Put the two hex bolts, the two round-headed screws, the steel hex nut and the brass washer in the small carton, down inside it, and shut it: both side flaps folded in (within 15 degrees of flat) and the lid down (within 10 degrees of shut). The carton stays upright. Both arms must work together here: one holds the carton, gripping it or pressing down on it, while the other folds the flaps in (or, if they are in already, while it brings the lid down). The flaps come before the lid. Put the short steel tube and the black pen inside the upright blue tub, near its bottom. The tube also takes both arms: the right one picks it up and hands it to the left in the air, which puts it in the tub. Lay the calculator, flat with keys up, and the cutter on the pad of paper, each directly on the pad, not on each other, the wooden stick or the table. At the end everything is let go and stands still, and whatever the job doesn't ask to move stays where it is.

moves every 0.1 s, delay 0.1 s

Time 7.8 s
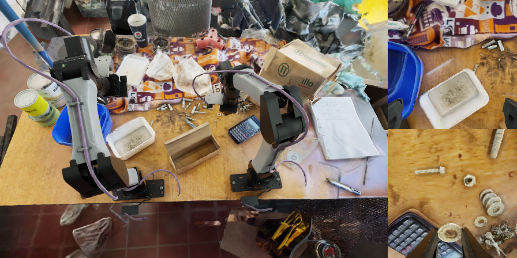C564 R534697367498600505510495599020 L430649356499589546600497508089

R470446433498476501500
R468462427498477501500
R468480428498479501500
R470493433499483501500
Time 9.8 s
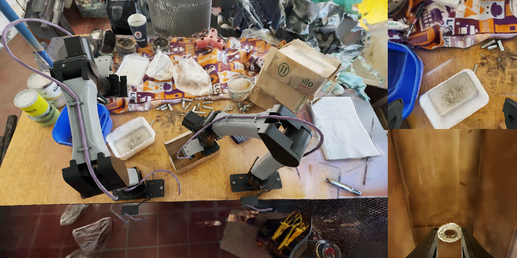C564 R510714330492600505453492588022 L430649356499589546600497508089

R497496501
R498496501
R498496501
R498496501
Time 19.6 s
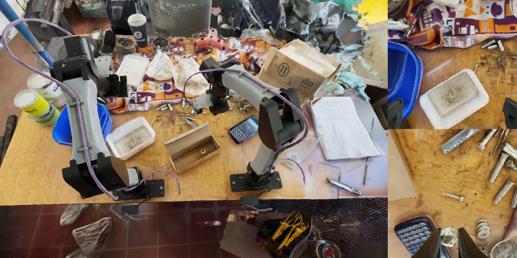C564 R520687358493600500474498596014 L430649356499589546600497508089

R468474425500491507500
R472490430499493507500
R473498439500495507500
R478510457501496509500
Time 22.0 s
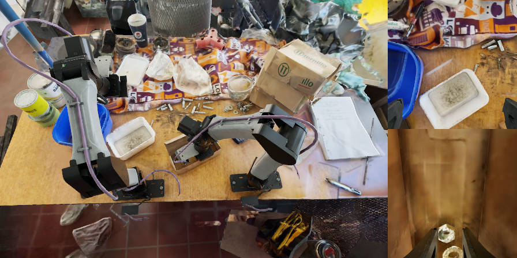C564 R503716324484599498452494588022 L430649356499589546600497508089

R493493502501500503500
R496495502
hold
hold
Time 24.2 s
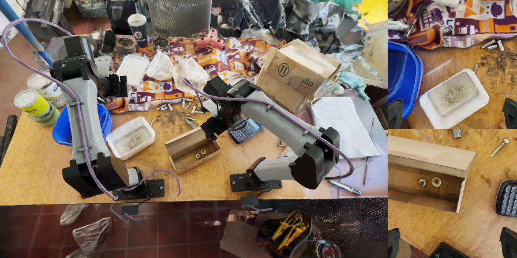C564 R524679334485599506583509555089 L430649356498589546600497508089

R550524520495559503500
R545526522496558505500
R542528525497557506500
R539528525498555507500
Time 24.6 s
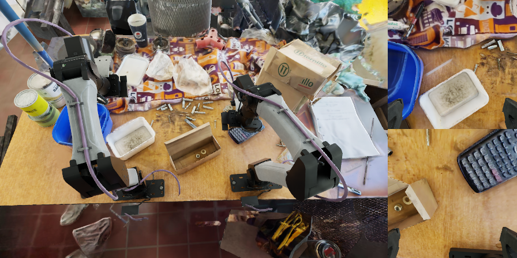C564 R541686339487599508599514494089 L430649356498589546600497508089

R537527525499553506500
R533524523499547506500
R530522521499542505500
R525521518499535504500
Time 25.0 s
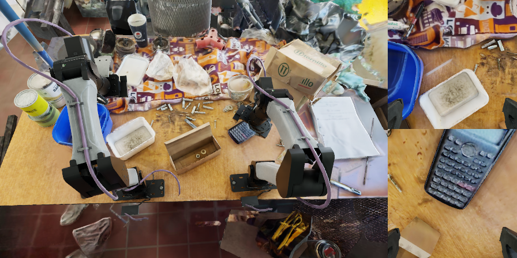C564 R552692345486598514581519444089 L430649356498589546600497508089

R522519514499530503500
R516515510499522502500
R513513507498517501500
R509511504498510500500
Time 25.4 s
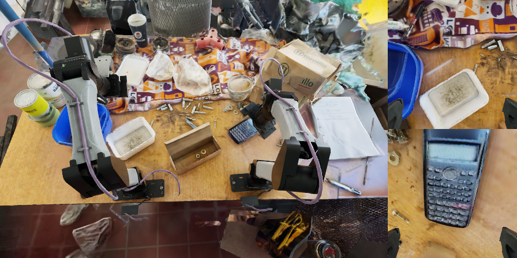C564 R558696349487597518560522423089 L430649356498589546600497508089

R506510501498506500500
R505509499498503499500
R505509498497502499500
R505509497497502499500
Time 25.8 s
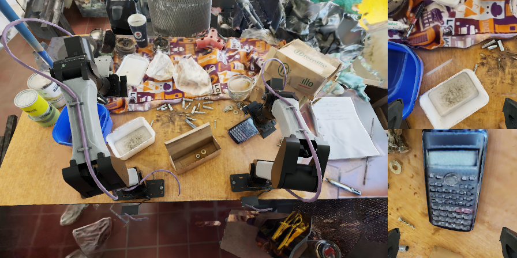C564 R559696350487597519556523420089 L430649356498589546600497508089

R505509497497502498500
R504508497
R503505499
R503502500
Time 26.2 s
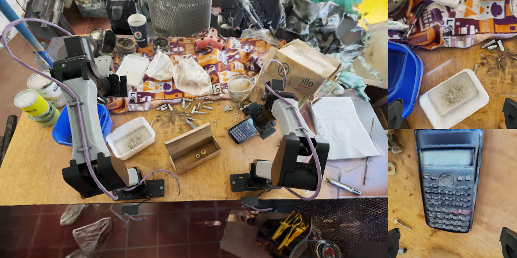C564 R559698350487598517554522419089 L430649356498589546600497508089

R502501500
R502500500
hold
hold
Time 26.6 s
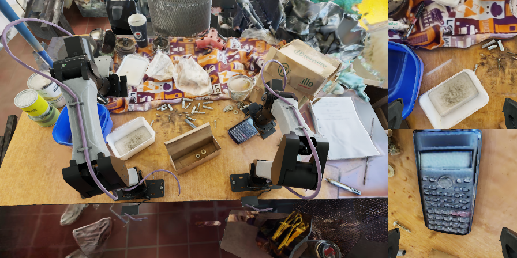C564 R559698350488598517554521419089 L430649356498589546600497508089

hold
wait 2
R499505502
R498511503
R496523507500501501500
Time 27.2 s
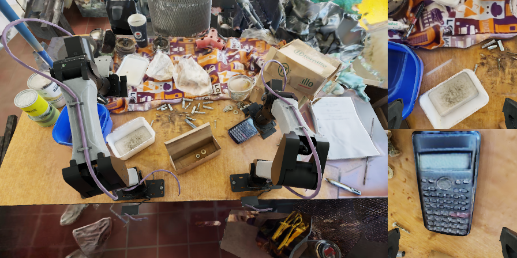C564 R560699350488598517554521418089 L430649356498589546600497508089

R495531511501502501500
R494532513502502500500
R494528516504502500500
R495520517505502500500
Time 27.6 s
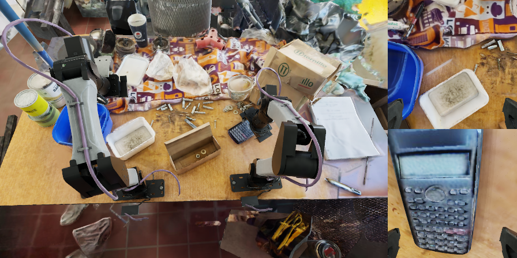C564 R559709350488598513552518417089 L430649356498589546600497508089

R496515516505501500500
R496509514504500500500
R495505512503500500500
R496504509500500498500
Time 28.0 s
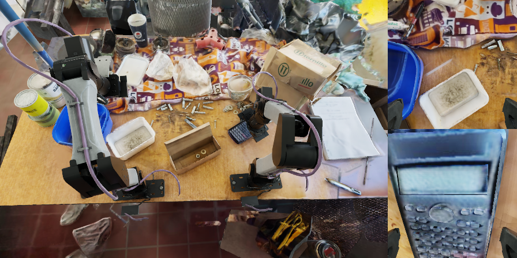C564 R558714354488598516551520417089 L430649356498589546600497508089

R497504506497500497500
R499504505494500494500
R500502507493500493500
R500503505491500492500
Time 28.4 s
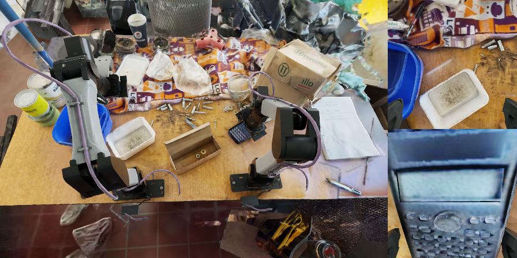C564 R557717355491599512552515416089 L430649356498589546600497508089

R500503502490500492500
R500502501491500493500
R501501500493501494500
R501499500496501496500
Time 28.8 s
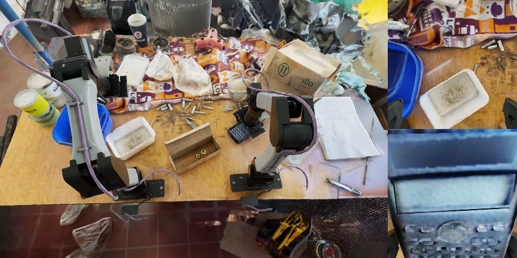C564 R557718356498600502553503415089 L430649356498589546600497508089

R501498500498500497500
R500498500
R500498500
R500498500498500499494
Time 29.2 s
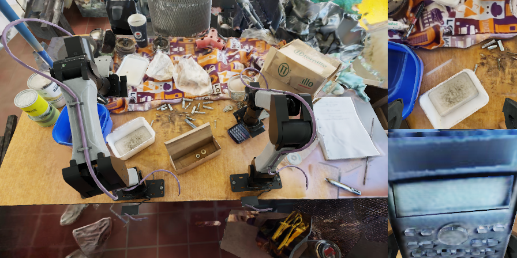C564 R557719356500600501553500415089 L430649356498589546600497508089

R500499499499500500494
R500500499499500500488
R499500500500500501488
R499500500500500501488
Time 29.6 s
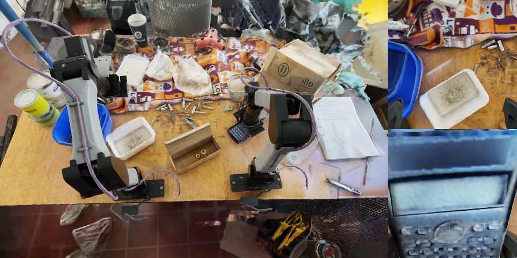C564 R557718356501600499553499415083 L430649356498589546600497508089

R499500500500500501494
R499500500500500501494
R499500500500500501494
R499500500500500501504
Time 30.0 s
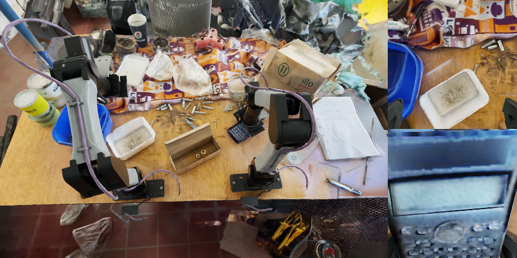C564 R557718356501600499553499415083 L430649356498589546600497508089

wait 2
R499493500
R500487500
R507475497500503500500
R514464494501505500500
R531457484502510500500
R546456474501515500500
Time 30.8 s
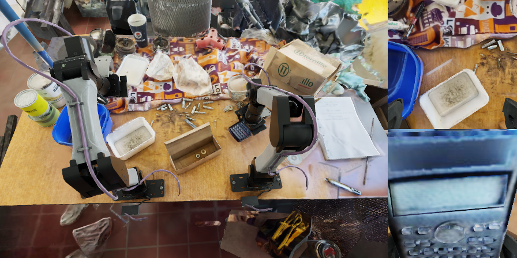C564 R559712355500600499550499413083 L430649356498589546600497508089

R560467462499518500500
R565478456497519500500
R569488456497518500500
R569494457498516500500
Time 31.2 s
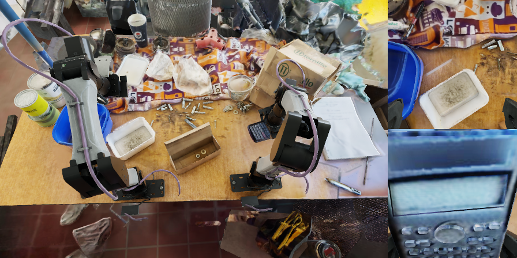C564 R579702346501600501525501403083 L430649356498589546600497508089

R571497468499512500500
R575496479500508499500
R580496497
R583497506501496498500
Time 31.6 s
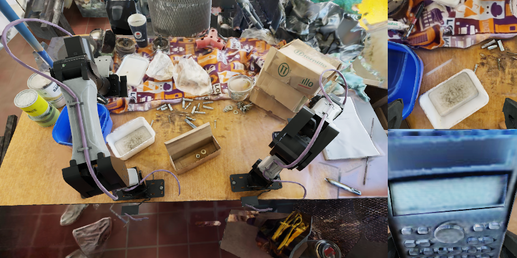C564 R603701334498600498503498400083 L430649356498589546600497508089

R583498514501493498500
R582498517501493498500
R578498517500494498500
R574498515500495499500
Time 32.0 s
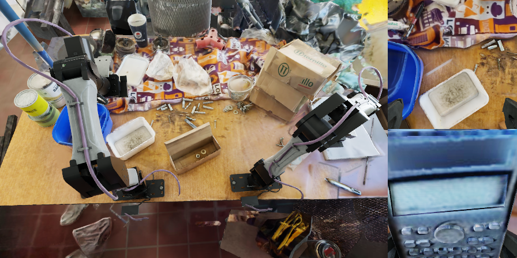C564 R631702339500600500503500400083 L430649356498589546600497508089

R565498511499496500500
R558499508499497501500
R545503505498497502500
R536506503498497503500
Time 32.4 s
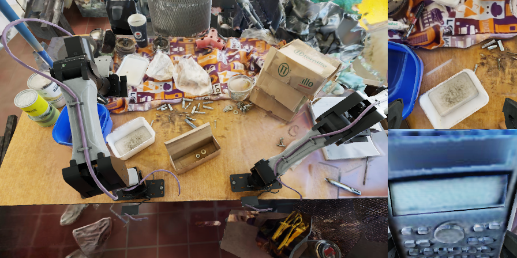C564 R656702344502600501505501400083 L430649356498589546600497508089

R523514500497498503500
R515519498498498503500
R506524496498498503500
R505526496
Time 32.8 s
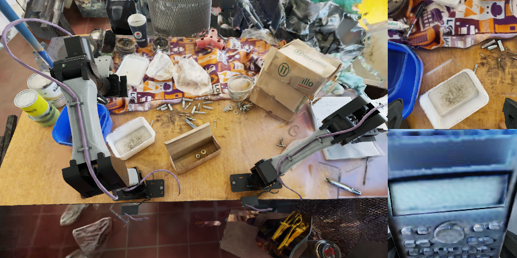C564 R664707345500600500506500400083 L430649356498589546600497508089

R505522497
R505520497
R504516497
R505513497
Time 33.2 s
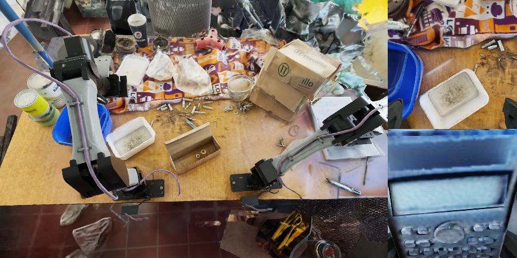C564 R664712345498600499507500400083 L430649356498589546600497508089

R505510498
R504508497
R502507497500500499514
R502507496499500500507
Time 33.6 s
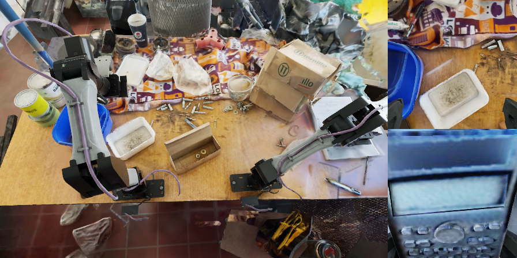C564 R665714345499600500507500400083 L430649356498589546600497508089

R502506496499500500506
R502504497
R502504498
R501504498
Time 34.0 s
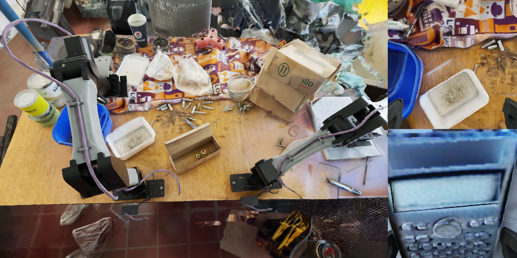C564 R665714345500600500507500400089 L430649356498589546600497508089

R500503498
R499503498
R499502499
hold
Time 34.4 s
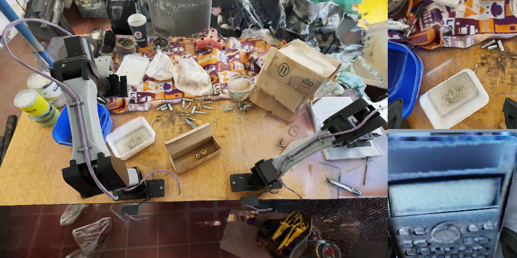C564 R665715345500600500507500400089 L430649356498589546600497508089

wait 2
R499494499
R499488499
R498474497500501500500
R498460495500502500500
R497451487500506499500
R495446480501509499500
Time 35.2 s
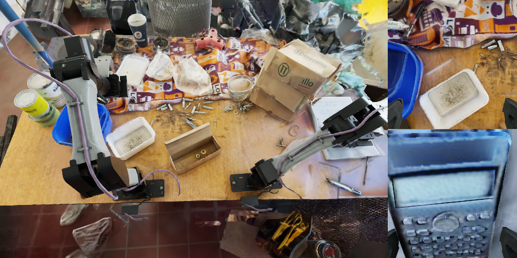C564 R665712344498600499507499400089 L430649356498589546600497508089

R488454463501514499460
R485459451501518498460
R480470437502521497463
R483480432502522495484
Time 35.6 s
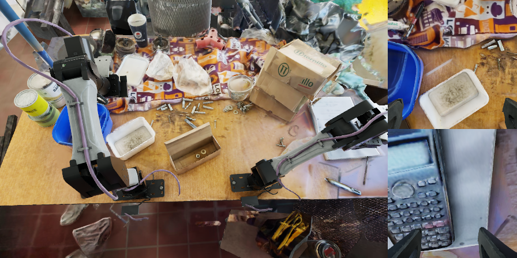C564 R660704331494600497494497400046 L430649356498589546600497508089

R486488434502521493492
R491490440502520492500
R495490450502516491500
R497489457502514491500
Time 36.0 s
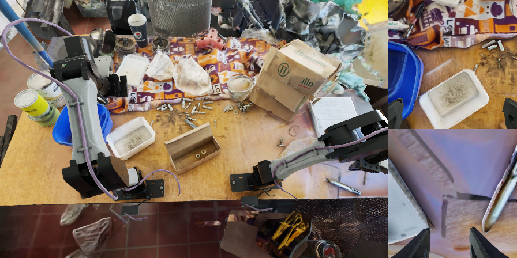C564 R651704308492600498472496404034 L430649356498589546600497508089

R499488465502511491500
R500488471501509492500
R502487481501506493500
R503487488501504493500
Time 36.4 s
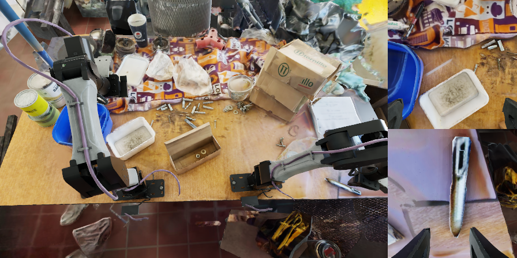C564 R648705295494600499459497409034 L430649356498589546600497508089

R503486495501502494500
R504485499501500494500
R505484501501500494500
R505484501501500494500
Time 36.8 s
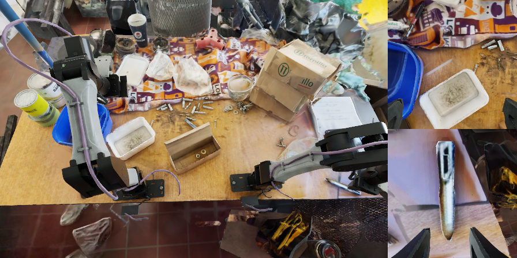C564 R647706293494600499456497410034 L430649356498589546600497508089

R504484501501500494500
R504484501501500494500
R503486501501500495500
R502492502
hold
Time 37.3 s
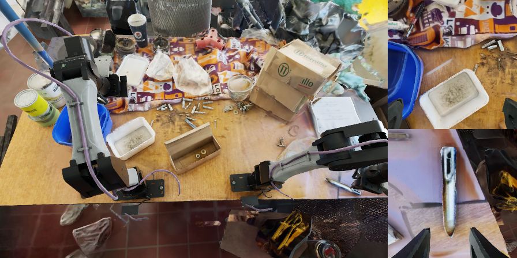C564 R648702293499600499456499410034 L430649356498589546600497508089

R500502501
R500502501
R500502501
R500502501
R500502501
R500502501
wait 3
R500507501
R500512501
R500522501
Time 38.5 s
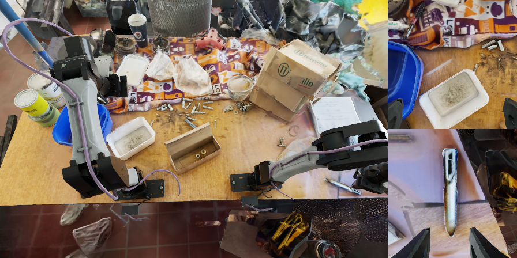C564 R649702293500600499456500410034 L430649356498589546600497508089

R500529501
R501533501
R502532501
R503527501
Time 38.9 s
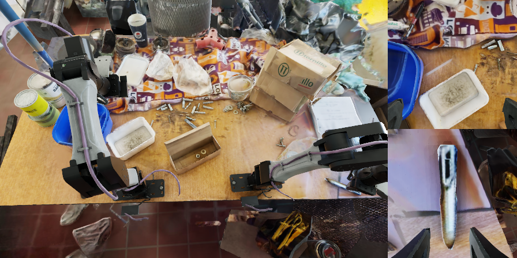C564 R648710293499600499456499410034 L430649356498589546600497508089

R504522501
R504518501
R504515501
R502512501
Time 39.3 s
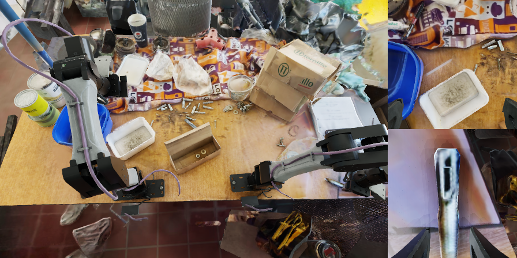C564 R648716293500600499456499410034 L430649356498589546600497508089

R501510501
R499507501
R498506501
R498505501
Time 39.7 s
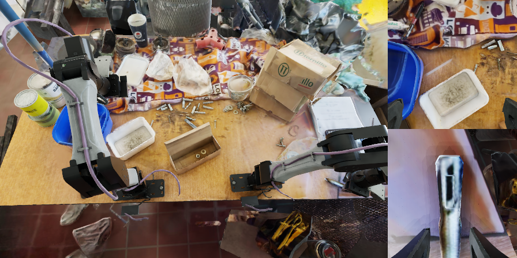C564 R649717293501600499456500410034 L430649356498589546600497508089

R498505501
R498505501500500502495
R498504501500500502495
R498503500500500501490
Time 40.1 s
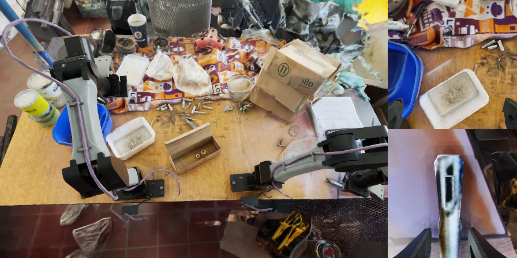C564 R649718293500600499456499410031 L430649356498589546600497508089

R499500500500500500490
R500499500500500500490
R500499500500500500490
R500499500500500500490
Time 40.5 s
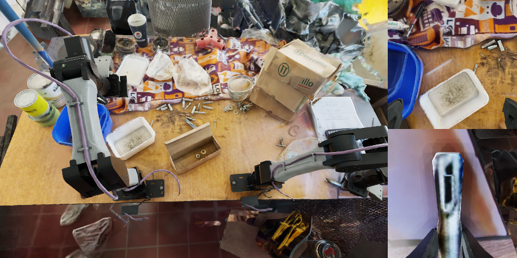C564 R648719293499600500456499410019 L430649356498589546600497508089

R500499500500500500495
R500499500499500500495
R500499500499500500495
R500499500500500500505
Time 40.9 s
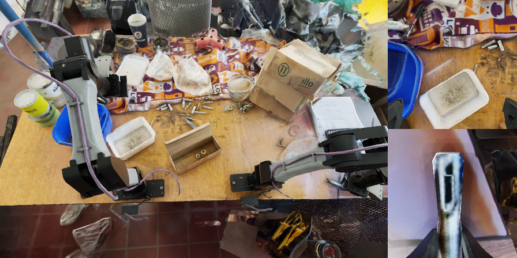C564 R648719293499600500456499410019 L430649356498589546600497508089

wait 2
R500492500
R500486500
R501472507500498500500
R504459514500496499500
R509449532500493498500
R510445548500489497500
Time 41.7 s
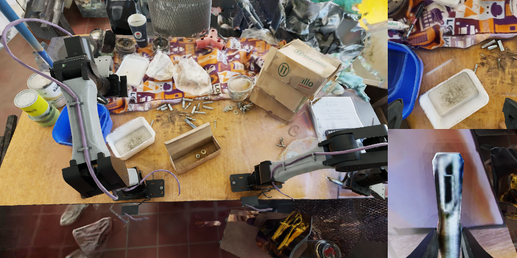C564 R649714295497600500458498409019 L430649356498589546600497508089

R509457566500486498500
R507470576500484500500
R506485580499485501500
R507498580499485503500
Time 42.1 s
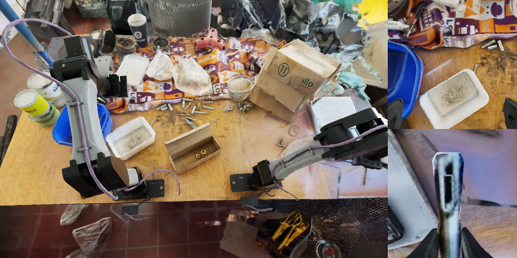C564 R655701317503600500475501403019 L430649356498589546600497508089

R507505577498487504500
R508503575499487503500
R508500568499489502500
R506498561499489502500
